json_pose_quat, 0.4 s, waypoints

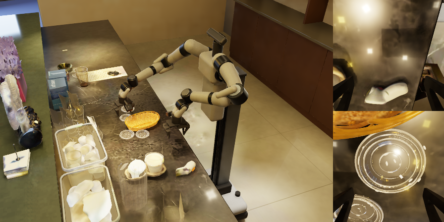R 506 -266 34, 0 -1 -100, 98 19 0, 89. L 309 198 139, 2 3 -100, -100 -4 -2, 89. Camera 831 1502 1261, -28 -78 -56, -94 34 0
{"right": {"position": [0.506, -0.266, 0.034], "rotation": [0.001, 0.635, 0.773, -0.003], "gripper": 0.089}, "left": {"position": [0.309, 0.198, 0.139], "rotation": [0.019, -0.720, 0.694, 0.003], "gripper": 0.089}}

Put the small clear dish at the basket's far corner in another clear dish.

{"right": {"position": [0.505, -0.252, 0.019], "rotation": [0.000, 0.632, 0.775, 0.002]}}
